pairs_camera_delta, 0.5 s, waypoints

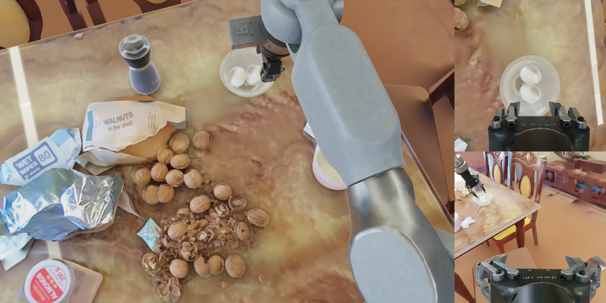R 762 -289 625, -72 -11 68, 44 -83 33, 102. L 71 -185 806, -8 3 100, -15 -99 2, 53. Camera 757, 1 -37 -93

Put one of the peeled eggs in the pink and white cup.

L: position x=-13 y=+10 z=+49 rotation rx=-0.3 ry=+0.5 rz=-0.9 grip=-1
